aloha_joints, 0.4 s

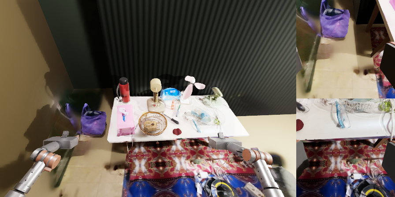R joints -102 78 113 -99 26 46 -11, 656 -458 155, 73 1 -68, 0 -100 -2, 72. L joints -80 -90 92 -101 15 45 -21, 661 458 163, 75 1 -67, 0 -100 -1, 72. Torso joints 426. Base. Camera 149 -1 939, 75 -2 -66, -1 -100 2
[-1.404, -1.572, 1.608, -1.764, 0.257, 0.784, -0.363, 1.00, -1.777, 1.368, 1.968, -1.730, 0.452, 0.802, -0.188, 1.00, 0.426, 0.000, 0.000, 0.000]

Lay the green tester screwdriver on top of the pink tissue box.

[-1.404, -1.572, 1.608, -1.764, 0.257, 0.784, -0.363, 1.00, -1.777, 1.368, 1.968, -1.730, 0.452, 0.802, -0.188, 1.00, 0.426, 0.018, 0.009, -0.001]
